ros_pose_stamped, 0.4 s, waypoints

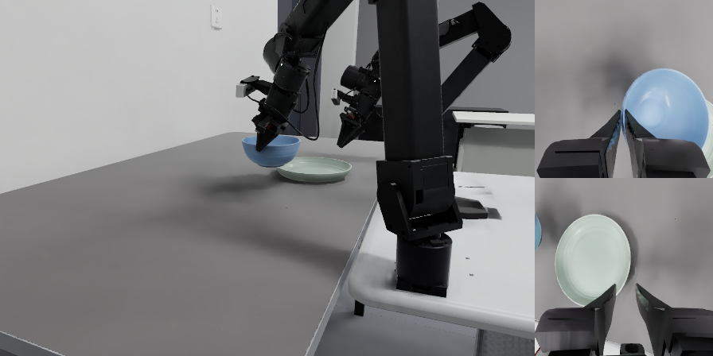R 213 -279 73, 40 32 -86, -2 -93 -35, 27. L 328 28 107, 47 -18 -86, 1 -98 21, 4. Camera 19 751 247, 36 -90 -26, -93 -38 0
right_pose: {position: {x: 0.2126, y: -0.2786, z: 0.0732}, orientation: {x: -0.963, y: 0.045, z: -0.199, w: 0.175}}
right_gripper: {position: 0.0267}
left_pose: {position: {x: 0.3279, y: 0.0279, z: 0.1071}, orientation: {x: 0.965, y: 0.032, z: 0.242, w: 0.100}}
left_gripper: {position: 0.0039}

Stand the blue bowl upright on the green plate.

right_pose: {position: {x: 0.2126, y: -0.2786, z: 0.0731}, orientation: {x: -0.963, y: 0.045, z: -0.199, w: 0.175}}
right_gripper: {position: 0.0263}
left_pose: {position: {x: 0.2807, y: -0.0749, z: 0.0957}, orientation: {x: 0.966, y: 0.038, z: 0.238, w: 0.092}}
left_gripper: {position: 0.0000}
